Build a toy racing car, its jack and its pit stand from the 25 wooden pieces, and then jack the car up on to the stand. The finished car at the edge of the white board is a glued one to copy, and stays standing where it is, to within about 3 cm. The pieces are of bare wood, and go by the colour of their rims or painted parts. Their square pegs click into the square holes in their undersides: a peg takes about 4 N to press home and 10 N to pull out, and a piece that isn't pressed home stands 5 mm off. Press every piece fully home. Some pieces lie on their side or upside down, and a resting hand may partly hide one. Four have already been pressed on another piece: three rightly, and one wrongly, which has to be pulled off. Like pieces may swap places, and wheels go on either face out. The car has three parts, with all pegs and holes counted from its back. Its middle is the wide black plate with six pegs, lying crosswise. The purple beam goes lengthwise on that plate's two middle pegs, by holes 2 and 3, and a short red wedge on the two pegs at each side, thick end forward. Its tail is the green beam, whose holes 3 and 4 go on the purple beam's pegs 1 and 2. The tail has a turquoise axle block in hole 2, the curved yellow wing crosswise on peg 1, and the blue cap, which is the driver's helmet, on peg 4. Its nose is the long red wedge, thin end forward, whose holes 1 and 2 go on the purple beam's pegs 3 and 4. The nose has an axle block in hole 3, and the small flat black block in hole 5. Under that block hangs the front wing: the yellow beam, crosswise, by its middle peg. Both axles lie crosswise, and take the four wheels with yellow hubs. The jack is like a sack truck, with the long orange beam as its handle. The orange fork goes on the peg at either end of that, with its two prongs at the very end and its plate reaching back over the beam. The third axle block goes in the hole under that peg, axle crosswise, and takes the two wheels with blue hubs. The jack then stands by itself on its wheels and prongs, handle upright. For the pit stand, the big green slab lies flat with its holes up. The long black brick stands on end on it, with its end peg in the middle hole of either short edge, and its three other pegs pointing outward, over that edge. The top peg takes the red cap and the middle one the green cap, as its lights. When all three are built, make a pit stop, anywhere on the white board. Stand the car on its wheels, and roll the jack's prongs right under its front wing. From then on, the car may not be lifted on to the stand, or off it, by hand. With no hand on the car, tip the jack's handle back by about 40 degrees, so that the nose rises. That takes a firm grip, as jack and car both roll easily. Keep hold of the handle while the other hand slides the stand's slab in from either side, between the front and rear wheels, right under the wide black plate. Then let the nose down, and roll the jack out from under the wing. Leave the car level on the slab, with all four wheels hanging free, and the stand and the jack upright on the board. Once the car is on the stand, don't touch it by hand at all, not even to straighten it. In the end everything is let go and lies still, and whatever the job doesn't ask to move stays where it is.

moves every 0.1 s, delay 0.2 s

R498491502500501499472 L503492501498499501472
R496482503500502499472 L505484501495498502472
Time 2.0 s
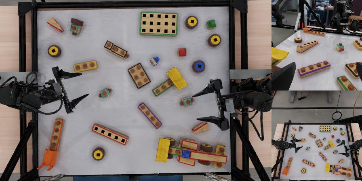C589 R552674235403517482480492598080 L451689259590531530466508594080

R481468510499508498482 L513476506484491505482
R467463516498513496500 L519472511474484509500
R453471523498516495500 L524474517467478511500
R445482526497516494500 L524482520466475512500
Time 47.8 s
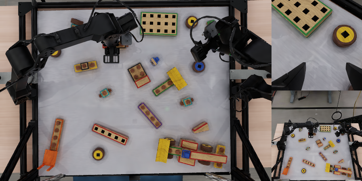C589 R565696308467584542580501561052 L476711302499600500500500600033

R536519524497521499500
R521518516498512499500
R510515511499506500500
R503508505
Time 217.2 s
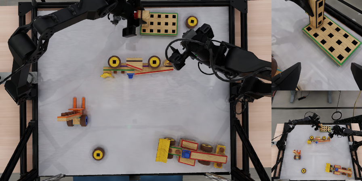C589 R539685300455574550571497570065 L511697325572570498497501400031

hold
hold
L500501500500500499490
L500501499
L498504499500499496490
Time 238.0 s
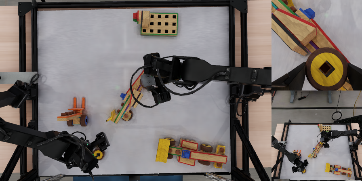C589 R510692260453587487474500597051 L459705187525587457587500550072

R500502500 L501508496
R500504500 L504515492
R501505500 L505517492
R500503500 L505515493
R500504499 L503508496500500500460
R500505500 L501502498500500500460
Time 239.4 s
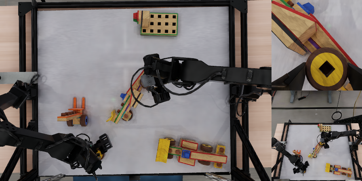C589 R510697260453587488474499597051 L460711183524587457587501550051

R503506499499500501490
R502505499500500497490
R500500500500500497490
R500497499
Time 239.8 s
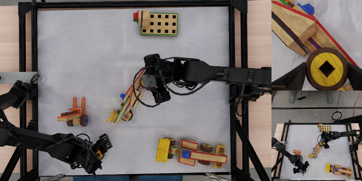C589 R510697260450586487474499597051 L460711183524587457587501550051

R500498500
hold
hold
hold
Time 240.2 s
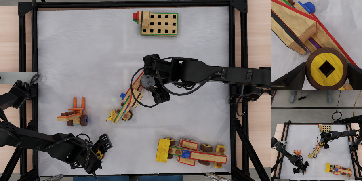C589 R510697260452587487474500597051 L460711183524587457587501550051

hold
R500500500500500500515 L501491501
R500499500500500500515 L502482501500499500490
R505491501500500500514 L515472510501490500490
R510482502 L526467520501482501490
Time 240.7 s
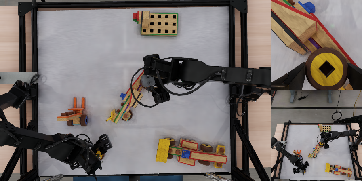C589 R510697260452587487474500597063 L461708183524587457587501550051

R515473495499496504500 L536468533501473501490
R518469486499492507500 L540471539501469501490
R513475468498485512500 L539475544501468501490
R506483453497480517500 L538477548501467500490
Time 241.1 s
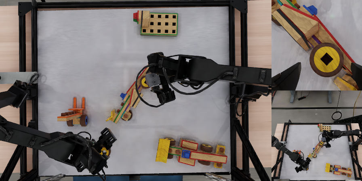C589 R515687258449585484469500595065 L473696195535588468566501575051

R498495461497485513500 L534482552500467499490
R493501475498492507500 L531484553500467499490
R495502490499497502500 L525492547500471499490
R499501496 L520498542500475498490
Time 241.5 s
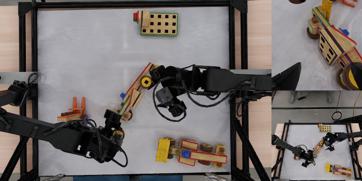C589 R515683244440574470451497587065 L486688215546588487526500596051

L511508526500485499490
L505512513500492499490
L500510504
L499504501
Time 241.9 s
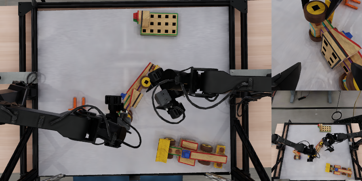C589 R515684242440574469451497587065 L491690227550587499502500600051

hold
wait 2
L499501500500501500490
L498502500
L498503501
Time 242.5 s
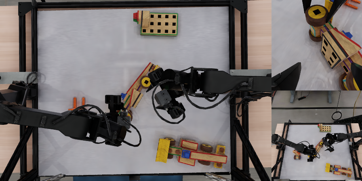C589 R515684243440574469451497587065 L491691227550587499501500600051

L499504501
L500504500
L500503500
L500503500
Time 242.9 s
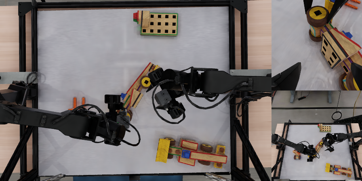C589 R515684243440574469451497587065 L490692227550587499502500600051

L500505500
L500503500
L500504500
L500502500
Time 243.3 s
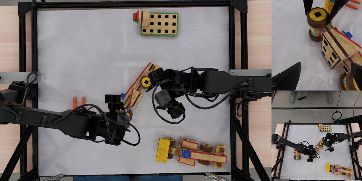C589 R515684243440574469451497587065 L490693227550587499502500600051

hold
hold
hold
hold
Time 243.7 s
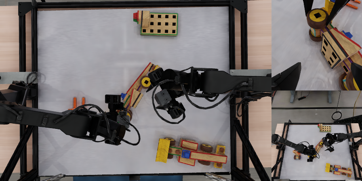C589 R515684243440574469451497587065 L490694227550587499502500600051

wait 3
L500503500
L499507500
L499509500499501502490
L497511501500501505490
L498507501500500500490
L498504501500500494490
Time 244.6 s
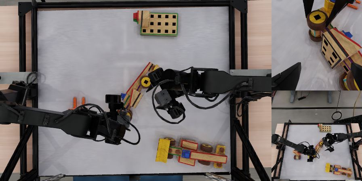C589 R515684243440574469451497587065 L490696227549587497503501600051

L497504501500500497490
L498504501501500503490
L500499500501500504490
L502496500
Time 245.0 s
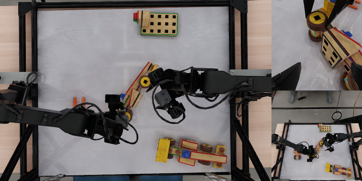C589 R515684243440574469451497587065 L491696227553585498503501600051

hold
hold
hold
hold
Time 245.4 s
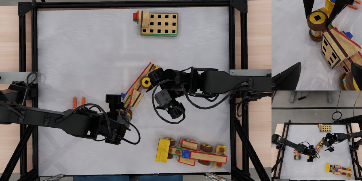C589 R515684243440574469451497587065 L490695227550587498503500600051

R502492502501501500500 L500500500500500500515
R505482502501502501500 L500500500500500500515
R519476510502509504500 L495492500500500500514
R531474517504515505500 L491484500
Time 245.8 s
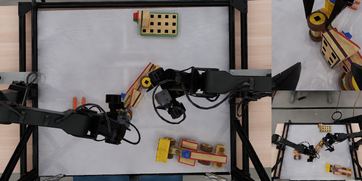C589 R516680243440574470451496587065 L490696227550587498503500600063

R543481524505521507500 L488475504499503499500
R549488528506524509500 L487471508498506500500
R543491525504521509500 L499478526495519496500
R534486522503518509500 L511488540492530491500
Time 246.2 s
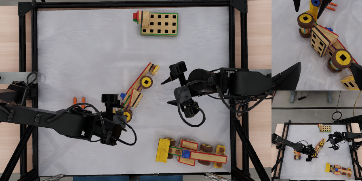C589 R530672252427568492476486596065 L486687229550587496506501600066

R520485512501510505500 L516496544494532485513
R510485505500505502500 L515499539496528481513
R503490501 L514505524498518485508
R501497501 L512509511499510491500
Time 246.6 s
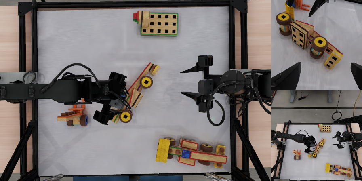C589 R539666258422562507493481598065 L491684245556576468545504589077

L507506501500503496500
L502502501
hold
hold
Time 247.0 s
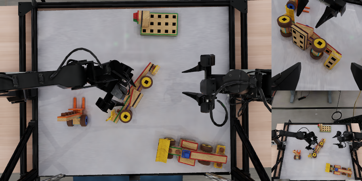C589 R539665259422562507494482598065 L494687248560571463553500585078

hold
L505505497
L510512493
L516518489
L519521489
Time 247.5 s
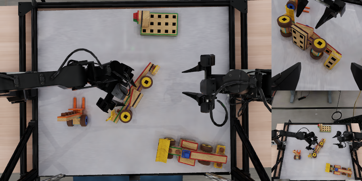C589 R539665259422562507494482598065 L496689247560571463553500585078

L515517491
L511512494
L506505497500500500460
L502502499500500500460
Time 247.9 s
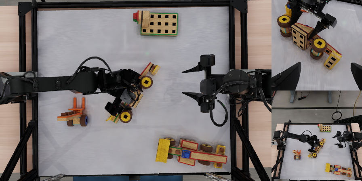C589 R539665259422562507494482598065 L502696243560571463553500585078

L501500500500500500460
L500501500500500500460
L500500500499500500460
L500501500500500500460
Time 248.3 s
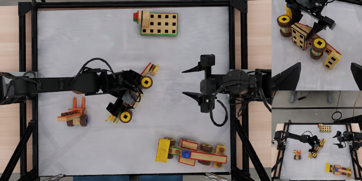C589 R539665259422562507494482598065 L502696243559571463553500585063

hold
hold
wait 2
R498492502500500499486
R496482505501501498486 L500500499
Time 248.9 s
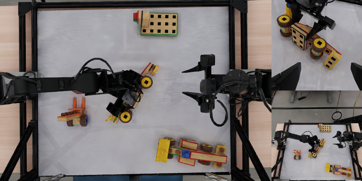C589 R539665259422562507494482598065 L502696243560571463553500585063

R487476518502503492491
R478474529502504487500
R472481542501505484500 L501489500
R469490547500504483500 L502479500499499500490
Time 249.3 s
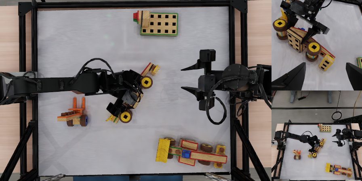C589 R534657266429569511496480598052 L502696243560571463553500585063

R471501552498504483500 L506467500494494504490
R474507553497504484500 L511458501489490507490
R478515554495504485500 L512459501484485511490
R481519554495504486500 L511464501482483514490
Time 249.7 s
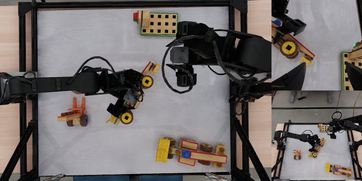C589 R522657285448584513498483599052 L504687243558572462546510588063

R486525553494503488500 L509472500481481515490
R489529552494503489500 L508476501481481515490
R491533549494502490500 L508481501481480515490
R493535547494502491500 L507483501482480516490
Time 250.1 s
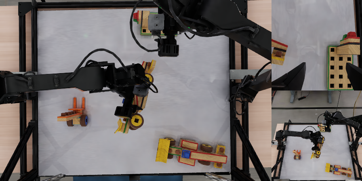C589 R516667306464593508500491600052 L508676243554573458518539590063

R493533538494502494500 L506488500482481516490
R492531530496502496500 L506490501482481516490
R492522518498501498500 L506493501482480516490
R492515510 L506496501483480517490
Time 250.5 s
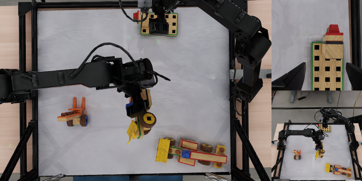C589 R513680322474597502503499600052 L511672244550573454482561577063

R495506504 L506497500483481517490
R498502501 L505500501483481517490
L505502502484480517490
L506504502484480518490
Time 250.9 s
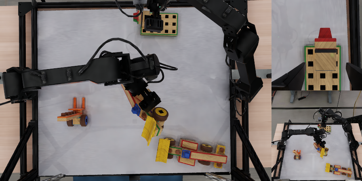C589 R511685324475597501503500600052 L513672244546573450448568552063

L506507501484480518490
L505509501484480518490
L505512502484480518490
L506513502485480518490
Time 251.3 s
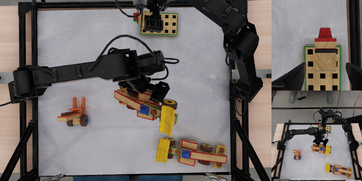C589 R511685324475597501503500600052 L515676245543573447422559519063

L506517501485481519490
L506520502485480519490
L505525502485480519490
L504529502486480519490
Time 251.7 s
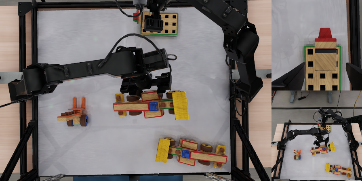C589 R511685324475597501503499600052 L517684246539572443408537484063

L503534502487482518490
L502537501488484516490
L500536500492489511490
L499533500495493507490
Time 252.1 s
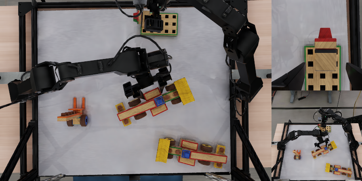C589 R511685324475597501503499600052 L518698247536571440411508456063

L500523500497497503490
L501515500
L501505499
hold
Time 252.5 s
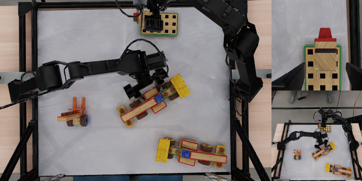C589 R511685324475597501503499600052 L518709247536571439414500450063

hold
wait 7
R497509501
R494518501
R491528501
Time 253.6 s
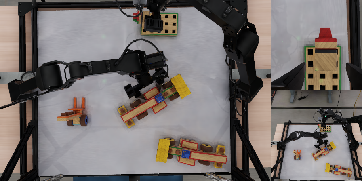C589 R511685324475597501503499600052 L518709247536570439414501450063

R490533501
R492527500
R494520501
R497509501500500500460
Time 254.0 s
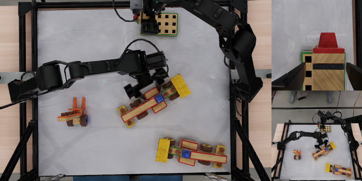C589 R508697324475597501502499600052 L518709247536570439414501450063

R499504500500500500460
R500500500500500500461
R500500500500500500470
R500500501500500500470
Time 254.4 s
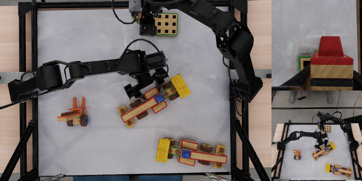C589 R507699325475597501502499600031 L518709247536570439414501450063

R500500500500500500470
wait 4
L500500500500500500515
L500500501500500500515
L497493506500500500514
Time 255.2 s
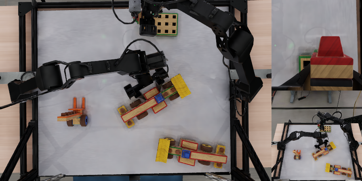C589 R507699325475597501502499600031 L518709247536570439414501450064

L494487512
L492481517
L491478519
L488474514501501500500
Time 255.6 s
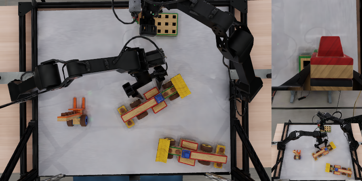C589 R507699325475597501502499600031 L515706250536571439414500450078

L486472511502501502500
L479471486505504505500
L474471466508507508500
L469474453511508509500
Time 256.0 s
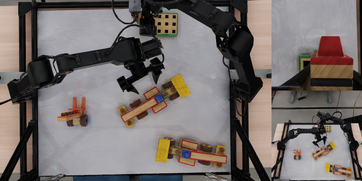C589 R507699325475597501502499600031 L509695253532573440413498452078

L466478453512508509500
L462482455513508508474
L459484457513508508474
L455485460514508507484
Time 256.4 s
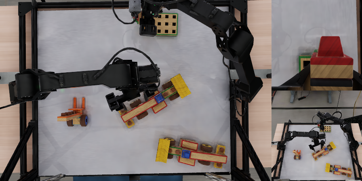C589 R507699325475597501502499600031 L496685233515585450408494462068

L452485463516509506500
L449487469517509504500
L446487473517509503500
L444488481519510501500
